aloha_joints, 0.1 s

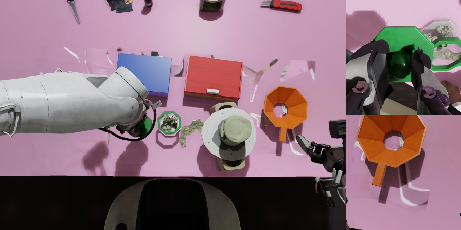R joints -138 -48 123 -134 -40 3 38, 325 -372 169, 75 11 -65, 13 -99 -1, 119. L joints -19 -66 39 -101 -138 44 29, 349 104 121, -4 -3 -100, 75 -66 -1, 18. Camera 229 3 925, 17 0 -98, 2 -100 0
[-0.339, -1.157, 0.681, -1.764, -2.402, 0.761, 0.512, 0.15, -2.401, -0.832, 2.152, -2.335, -0.694, 0.046, 0.655, 0.99]

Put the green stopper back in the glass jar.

[-0.350, -1.161, 0.690, -1.764, -2.400, 0.756, 0.510, 0.05, -2.404, -0.854, 2.203, -2.322, -0.673, -0.031, 0.667, 1.00]
